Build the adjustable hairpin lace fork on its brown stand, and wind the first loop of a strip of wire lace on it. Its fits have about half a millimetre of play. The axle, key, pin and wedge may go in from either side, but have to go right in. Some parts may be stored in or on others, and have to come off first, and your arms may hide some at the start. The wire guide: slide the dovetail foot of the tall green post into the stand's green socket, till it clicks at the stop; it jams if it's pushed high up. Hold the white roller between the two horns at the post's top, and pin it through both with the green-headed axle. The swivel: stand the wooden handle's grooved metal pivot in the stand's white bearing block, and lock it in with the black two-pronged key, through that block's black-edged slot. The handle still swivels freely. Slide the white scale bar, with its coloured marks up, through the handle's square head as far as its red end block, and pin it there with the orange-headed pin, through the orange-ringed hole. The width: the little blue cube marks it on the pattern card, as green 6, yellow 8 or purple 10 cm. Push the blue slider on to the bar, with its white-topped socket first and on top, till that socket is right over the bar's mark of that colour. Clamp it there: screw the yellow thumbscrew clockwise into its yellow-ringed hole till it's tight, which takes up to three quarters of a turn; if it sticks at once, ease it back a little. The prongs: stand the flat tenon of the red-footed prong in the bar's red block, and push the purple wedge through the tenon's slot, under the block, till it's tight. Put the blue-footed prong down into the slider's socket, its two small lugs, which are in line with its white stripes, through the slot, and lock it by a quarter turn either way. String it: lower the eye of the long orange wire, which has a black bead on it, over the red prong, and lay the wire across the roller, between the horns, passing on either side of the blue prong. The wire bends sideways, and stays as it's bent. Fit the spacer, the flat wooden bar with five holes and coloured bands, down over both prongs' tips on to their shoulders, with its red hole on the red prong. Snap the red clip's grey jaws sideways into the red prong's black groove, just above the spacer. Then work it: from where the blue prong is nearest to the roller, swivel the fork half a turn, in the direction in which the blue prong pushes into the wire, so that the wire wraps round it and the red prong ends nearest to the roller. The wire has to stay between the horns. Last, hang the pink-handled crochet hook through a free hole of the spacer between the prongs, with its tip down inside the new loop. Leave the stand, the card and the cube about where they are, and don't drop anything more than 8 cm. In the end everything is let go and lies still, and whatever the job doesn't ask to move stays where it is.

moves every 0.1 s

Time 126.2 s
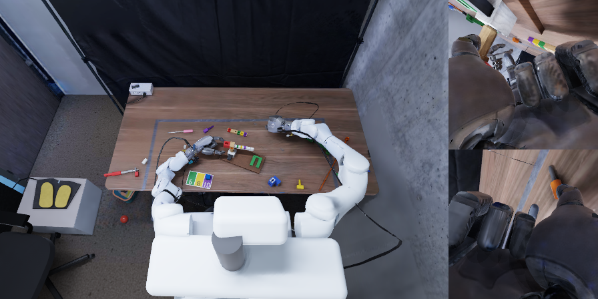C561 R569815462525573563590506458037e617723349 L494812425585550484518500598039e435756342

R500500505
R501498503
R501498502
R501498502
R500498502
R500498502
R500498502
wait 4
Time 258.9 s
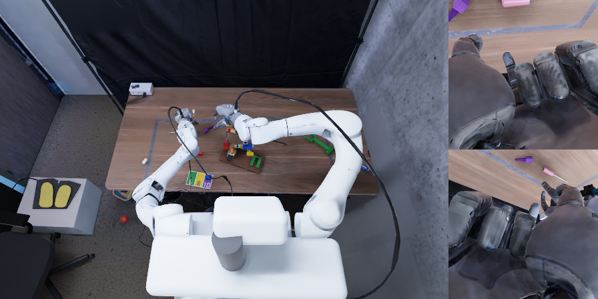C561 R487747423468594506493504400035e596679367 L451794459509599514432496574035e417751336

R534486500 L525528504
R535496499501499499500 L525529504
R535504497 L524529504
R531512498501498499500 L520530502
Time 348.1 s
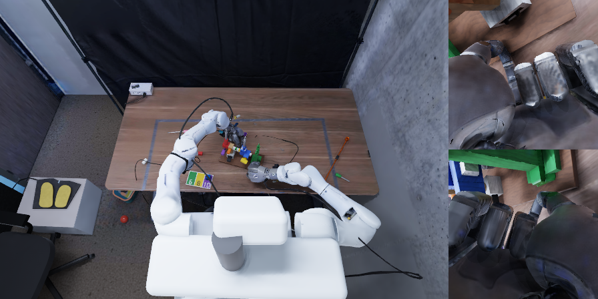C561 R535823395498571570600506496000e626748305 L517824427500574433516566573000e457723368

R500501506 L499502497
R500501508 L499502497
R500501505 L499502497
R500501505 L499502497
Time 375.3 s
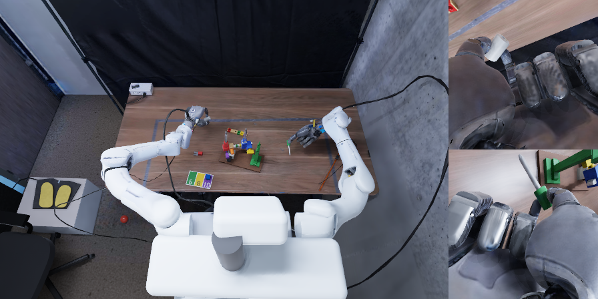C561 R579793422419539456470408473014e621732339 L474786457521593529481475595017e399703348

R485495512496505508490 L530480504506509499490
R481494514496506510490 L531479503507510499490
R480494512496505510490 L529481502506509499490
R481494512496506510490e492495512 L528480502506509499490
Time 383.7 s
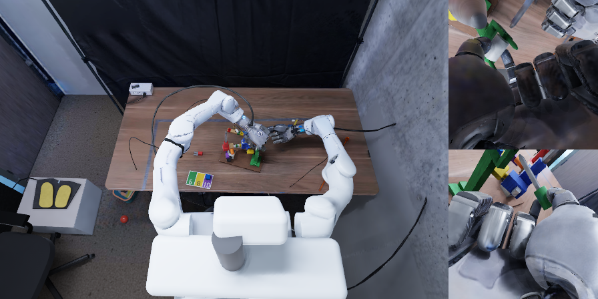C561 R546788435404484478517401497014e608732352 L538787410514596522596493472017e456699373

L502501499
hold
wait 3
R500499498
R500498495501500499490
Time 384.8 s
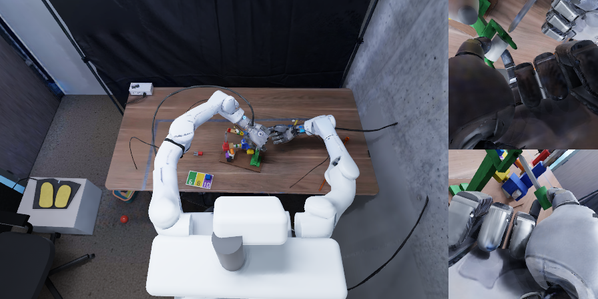C561 R546787433404485477516401496014e610732350 L538787410514596522596493472017e457699373

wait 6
R500501499
R500502498 L500501500
R499501497
R498500496
R498500495
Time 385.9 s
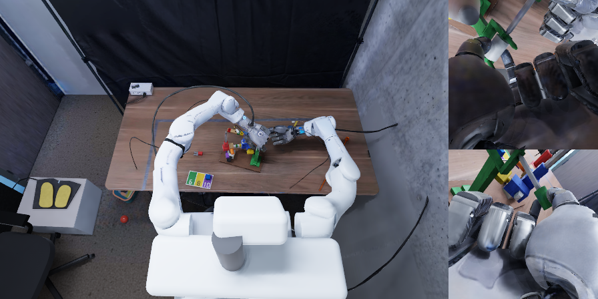C561 R546787432404485477516401496014e611733349 L538787410514596522596492472017e457699373

R498500494
R498500494
R498500494
R497500493
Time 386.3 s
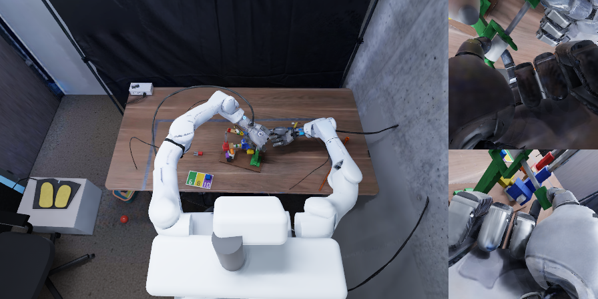C561 R545787430404486478516401496014e613734346 L538787410514596522596493472017e457699373

R497500493
R499500496 Le496503500
R499500498 Le496503500
hold
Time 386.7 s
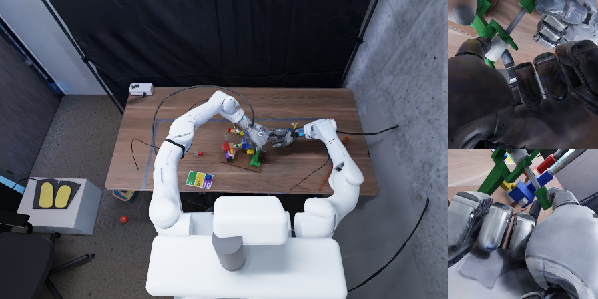C561 R545787428404485478516401497014e614734345 L538787410514596522596493471017e457700373

hold
hold
hold
R499499499
R499499497
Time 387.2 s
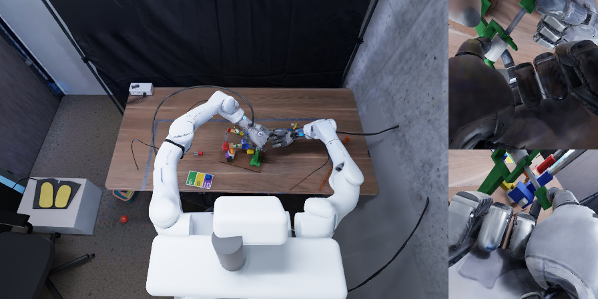C561 R544787428404485477516401496014e614734345 L538787410514596522596493472017e457700373

R499499495
R498499493
R498500494
R498500494
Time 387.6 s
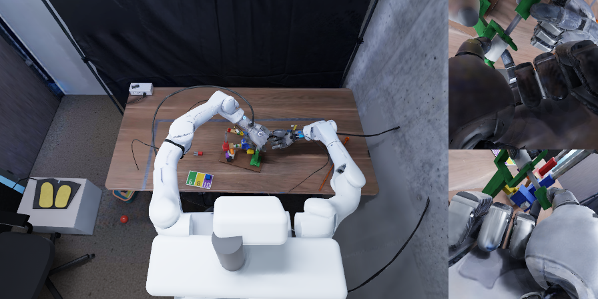C561 R544787426404485477516401496014e616735343 L538787410514596522596492472017e457700373

R498499493
R498499494
R498500494
R498500494
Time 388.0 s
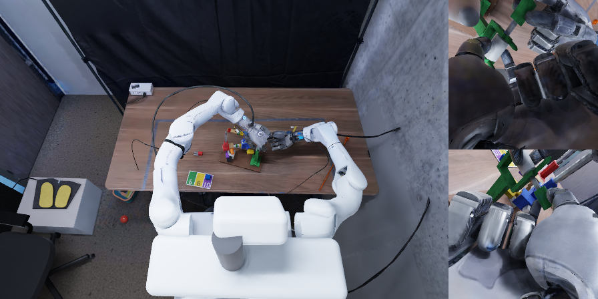C561 R543787424404486478516401496014e617736341 L538787410514596522596493472017e457700373

R498500493
R498500493
R498500494
R498500494
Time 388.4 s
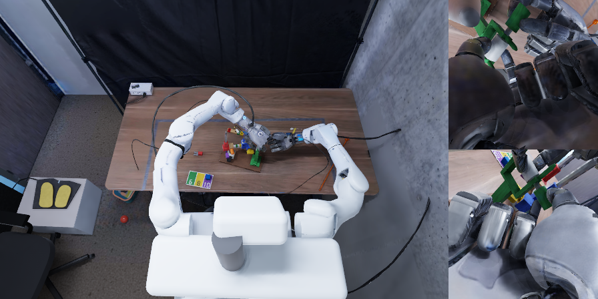C561 R542787421404485477516401496014e618736339 L538787410514596522596493472017e457700373

R498500493
R498500493
R498500494
R499500497
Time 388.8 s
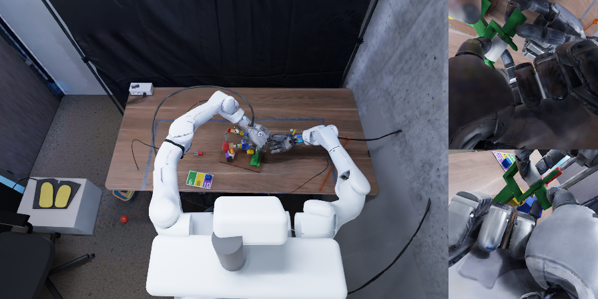C561 R542787420404486478516401496014e619737337 L538787410514596522596493471017e457700373

hold
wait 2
R499499497
R499500496 L501500501
R499500497
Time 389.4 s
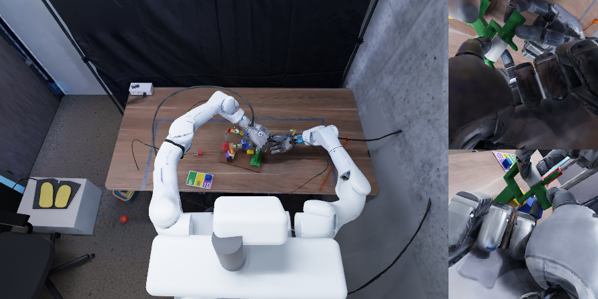C561 R542787419404486478515401496014e620737336 L538787409514597522596492471017e457700373

R499500498
R498500498
R498500498
R498500498
R498500498
R498500498
R498500498
R498500498500499500524 L500500501501500499523
R498500498500499500524 L500500501501500499523
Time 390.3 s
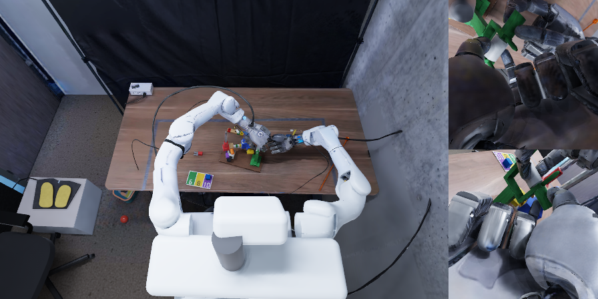C561 R542787419404486478515401496015e620737336 L539787410515596522595492471018e457700373

R498500498500499500517 L499499501500499500516
L499500497
hold
hold
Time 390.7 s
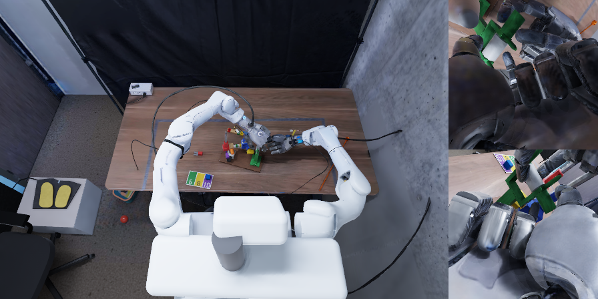C561 R542787419404485477516401496032e619737337 L538787410514596523596492472034e456700373

hold
R503500513 L499489503
R506501525 L499477505499499499500
R507504534503501497500 L497468507495496496500
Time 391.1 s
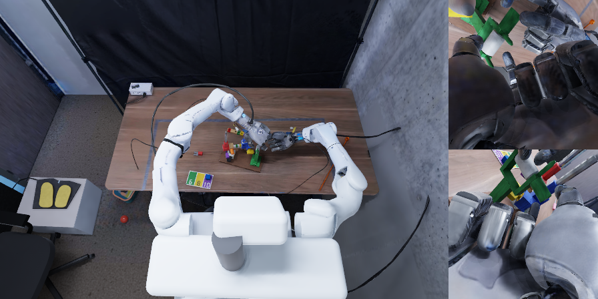C561 R543788425404487477515401496032e617736341 L538782410516597520596490473034e456698373

R508508536505502494500 L494466505490492493500
R505506525504502495500 L492479506492493495500
R504507524507502493500 L489479505492493495500
R506513528510503488500 L487473501489491493500
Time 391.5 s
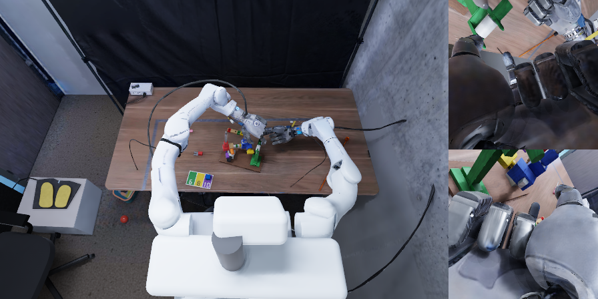C561 R545792434402496478506401489032e612734347 L536773411521597511597481482034e454697373

R507512533512504487500 L482470502487489492500
R506509534512504488500 L477474503488489493500
R503504522508503493500 L484485503492493496500
R504502522508503493500 L483485501492493495500
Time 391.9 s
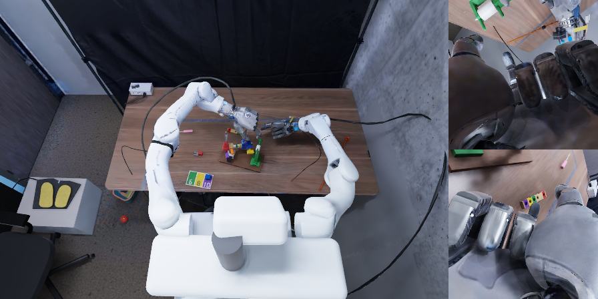C561 R548797447403517485487405473032e610734349 L530761411531595498595469500034e444697373

R508505530510504490500 L482480498489492493500
R505503523507503493500 L482486500492493495500
R505499523508503494500 L481488501492493496500
R510500530510505491500 L480483497489492494500e475497494
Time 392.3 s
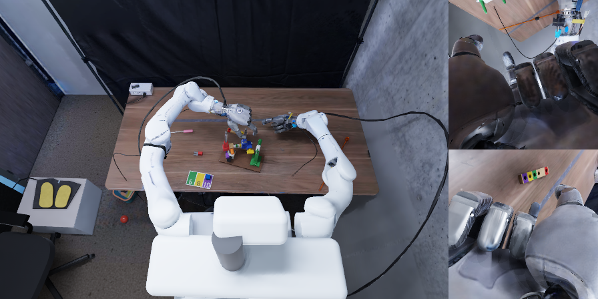C561 R551798456404528492477410464032e609734350 L525755410539592490592463512034e437698371

R507499523507504493500 L481489499492493496500e480495495
R506495523508504493500 L477492500493493497500
R510495530510506491500 L476484499490492494500
R507494523508504494500 L478489500492494496500
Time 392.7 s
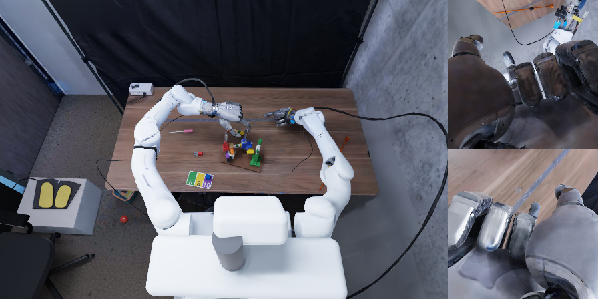C561 R555797468409541504462419455032e607734351 L517748409549585482586457528034e427697368

R507493522507504494500 L477492499492494497500
R513491529510507492500 L477486497489492494500
R509490523508505494500 L478491498492493496500
R509490520507505494500 L475494498492493496500
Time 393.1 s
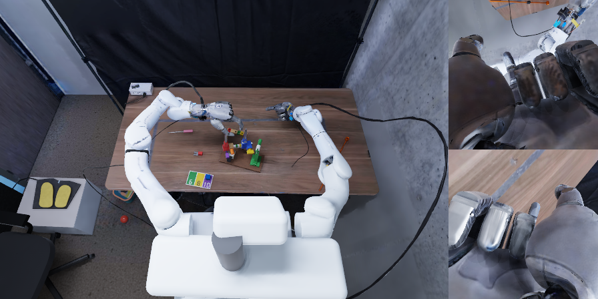C561 R559795478414549516450429450032e605735352 L509743409557579477579455541034e419697364

R515488525509507492500 L474488497490492494500
R511488520508506495500 L477492498492494496500e483493490
R512486518507506495500 L476495497491494496500e484494489
R517486521508508493500 L474490496489492494500
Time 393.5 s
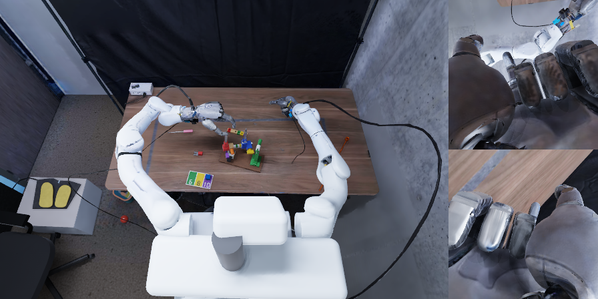C561 R565790486422555530439440448032e604735353 L501739408566570472571455554034e412696360

R513488516507507494500 L477494497492493496500
R515486514507507495500 L475497496492494496500
R521485516508509494500 L473493497490492494500
R518488512506508495500 L476497498491493496500
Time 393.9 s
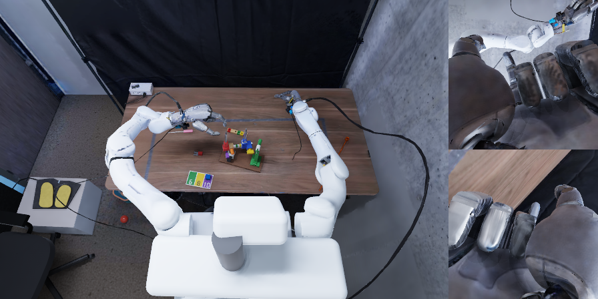C561 R573784493431557544428452450032e603736353 L492737407573562471562458567034e405697354

R517487509505508496500 L475500496491494496500
R524486509506510494500 L473498495490493494500
R521488507505508495500 L476501496491494495500
R521490503504509496500e495508497 L475503496491494494500
